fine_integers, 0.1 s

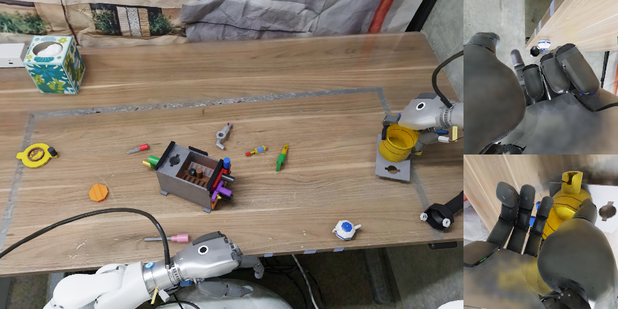R 563 -479 91, -5 16 -99, 88 47 3, 73, tips -64 121 240, -62 214 239, -92 134 186, -105 129 163, -107 127 139. L 236 -73 65, -7 -63 -77, 70 -58 41, 21, tips -70 145 218, -68 177 218, -36 153 135, -15 153 131, 1 157 123. Camera 23 -17 876, 55 -3 -84, -5 -100 0
56294,-47949,9125,-15427,-25837,-1721,7263,-6430,12144,23988,-6223,21434,23863,-9181,13395,18581,-10509,12931,16252,-10730,12734,13895,23588,-7344,6541,23281,9155,-4185,2149,-6986,14497,21803,-6849,17748,21838,-3558,15304,13505,-1510,15350,13066,120,15732,12308

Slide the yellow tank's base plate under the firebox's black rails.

59727,-47962,10263,-16725,-26191,-1841,2894,-6428,12141,23989,-6225,21431,23862,-9181,13395,18582,-10504,12928,16242,-10731,12734,13895,23587,-7366,6567,23284,9160,-4181,2322,-6989,14507,21800,-6839,17723,21831,-3560,15307,13494,-1510,15350,13066,121,15723,12316
